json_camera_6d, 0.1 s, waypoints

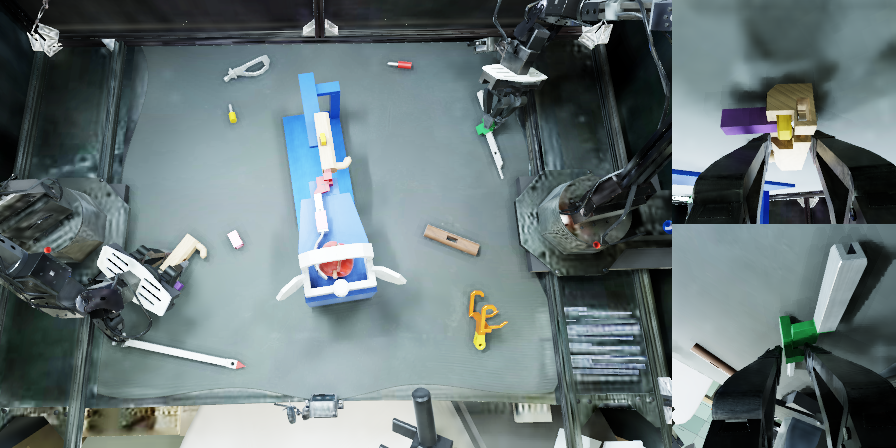R 313 -202 863, -25 71 65, 85 -17 50, 15. L -298 68 804, 30 -18 94, -82 -55 16, 25. Camera 812, 1 -25 -97
{"right": {"position": [0.313, -0.202, 0.863], "rotation": [-0.471, -0.679, 0.564, 0.847, -0.169, 0.504], "gripper": 0.015}, "left": {"position": [-0.298, 0.068, 0.804], "rotation": [-0.489, 0.814, 0.313, -0.817, -0.553, 0.161], "gripper": 0.025}}

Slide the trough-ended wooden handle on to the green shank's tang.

{"right": {"position": [0.313, -0.202, 0.863], "rotation": [-0.476, -0.677, 0.561, 0.845, -0.175, 0.506], "gripper": 0.000}, "left": {"position": [-0.298, 0.068, 0.804], "rotation": [-0.493, 0.811, 0.314, -0.816, -0.556, 0.155], "gripper": 0.000}}
